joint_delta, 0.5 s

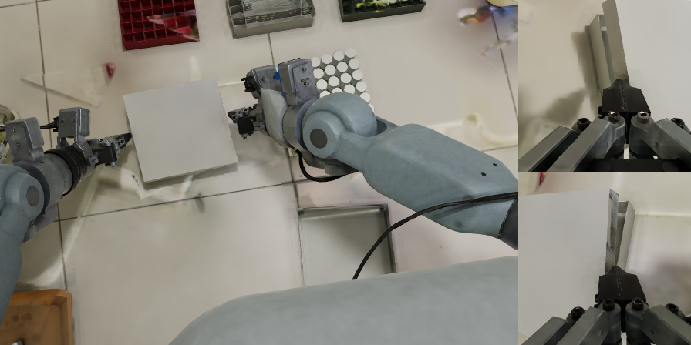R joints -41 67 -32 75 74 -25 18, 444 36 67, 37 47 -80, 27 -88 -39, 0. L joints 62 -51 -1 -77 -60 31 10, 430 210 68, 44 -47 -77, -15 -88 45, 0. Camera 103 37 1208, 20 -3 -98, -14 -99 0

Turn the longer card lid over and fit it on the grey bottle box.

R516505478488517517505500 L477504529515489491500500
